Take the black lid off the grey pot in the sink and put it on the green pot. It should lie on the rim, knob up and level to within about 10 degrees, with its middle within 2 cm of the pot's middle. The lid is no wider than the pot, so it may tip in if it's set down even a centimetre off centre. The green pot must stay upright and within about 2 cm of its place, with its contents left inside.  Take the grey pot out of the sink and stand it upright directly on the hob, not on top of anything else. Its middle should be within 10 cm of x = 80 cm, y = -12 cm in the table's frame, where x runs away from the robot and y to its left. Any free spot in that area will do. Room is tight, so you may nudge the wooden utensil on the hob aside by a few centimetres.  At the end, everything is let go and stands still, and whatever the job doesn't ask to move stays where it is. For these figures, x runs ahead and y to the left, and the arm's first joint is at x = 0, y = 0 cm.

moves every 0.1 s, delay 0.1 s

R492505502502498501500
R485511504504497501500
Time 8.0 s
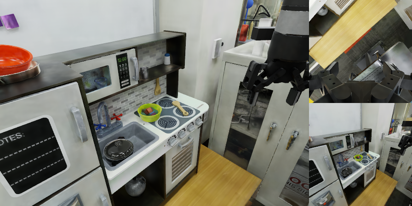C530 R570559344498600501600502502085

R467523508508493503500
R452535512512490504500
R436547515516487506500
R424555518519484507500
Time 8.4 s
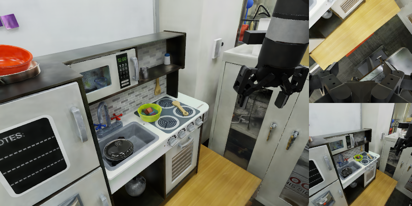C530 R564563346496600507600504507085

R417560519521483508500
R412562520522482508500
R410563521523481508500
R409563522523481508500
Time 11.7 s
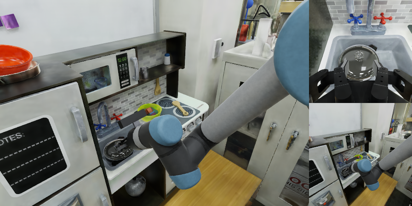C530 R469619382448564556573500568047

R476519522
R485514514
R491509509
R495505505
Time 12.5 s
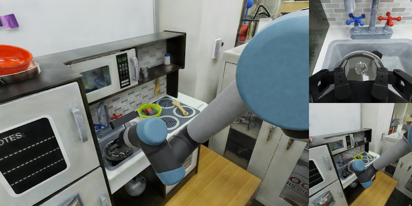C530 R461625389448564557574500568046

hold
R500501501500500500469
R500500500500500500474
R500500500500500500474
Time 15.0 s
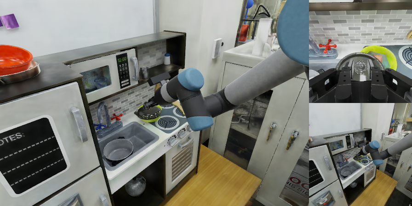C530 R492604424448564557574500568026

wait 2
R500500510
R500501521
R501504540
R501508554
R501513551
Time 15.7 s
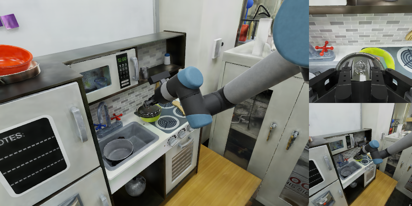C530 R492604429448564557574500568026

R501518543
R501520530
R501520519
R501516511
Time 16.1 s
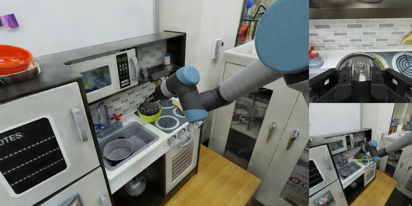C530 R492607440448564557574500568026

R500511506
R500507503
R500504501
R500502501
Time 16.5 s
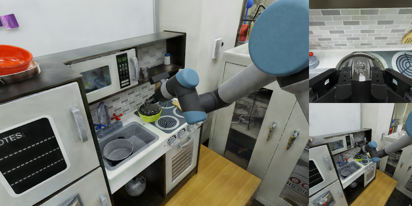C530 R493610442448564557574500568026

hold
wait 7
R500501499499500500520
R500500499499500500520
R500500499499500500520
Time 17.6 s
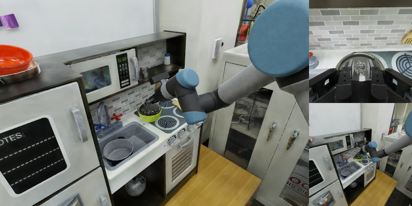C530 R492610442448564557574500568026

R500500499499500500520
R500500499500500500513
hold
hold
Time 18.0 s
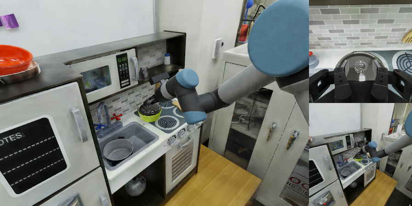C530 R493611442448564556574500568046

R500498500
R500498500
R500498500
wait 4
R505494493
R511490485
R517485466499500499500
R522481450498500499500
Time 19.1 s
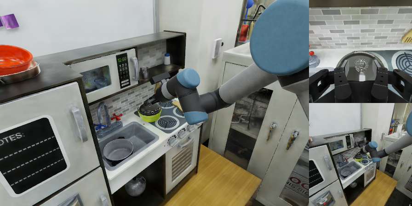C530 R494610440448564557574500568046

R511488431492500495500
R498496417486500492500
R481508409480501489500
R469518404477501487500
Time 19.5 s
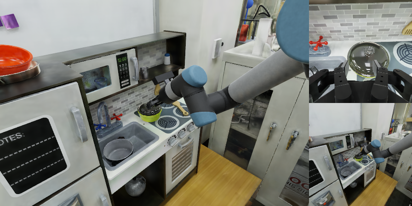C530 R497606426450569553574501567046

R459527408476501486500
R454534412476501486500
R457533428480500488500
R462530443483500490500
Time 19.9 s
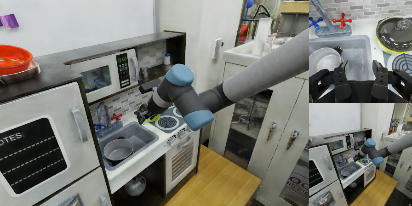C530 R488612404459583539575506566046

R473522462488500493500
R482516477493500496500
R490510487496500498500
R494506493
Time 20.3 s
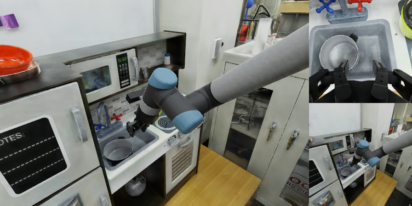C530 R481617394465589530576508565046

R497504496
R497504498
R498503499
R499502499
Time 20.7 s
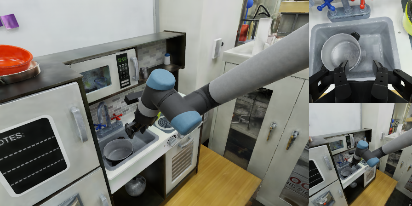C530 R481618392465589529576509565046

hold
hold
hold
hold
R496508504500500500486
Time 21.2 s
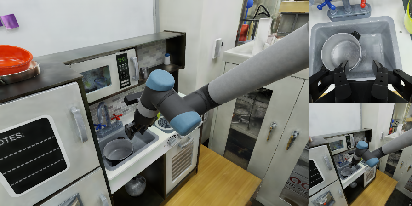C530 R480619392465589528576509565046

R492517508500500500486
R485533515500500500486
R479546520
R478548520
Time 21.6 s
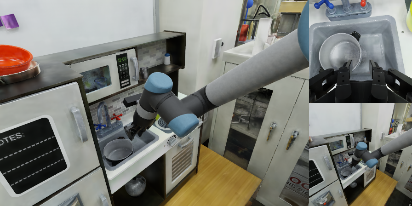C530 R479622394465590528576509565033

R479547518
R484538514
R487530511
R492519508
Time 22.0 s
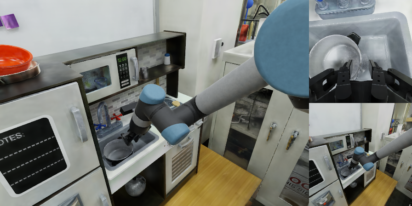C530 R474633398465590528576509565032

R495512505
R497506503500500500467
R498504502500500500467
R499501501500500500467
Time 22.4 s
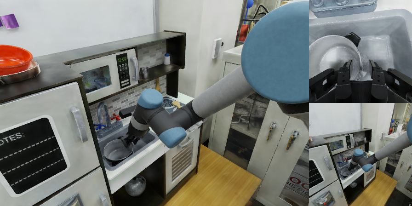C530 R472637399465590528576509565032

hold
R500499500500500500483
R500499500500500500493
R500499500500500500493
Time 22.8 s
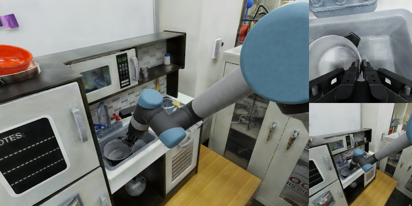C530 R472637399465590528576509565007

R500499500500500500493
R501491501
R503483502
R506462503
R510444505
R517432507
R524427508
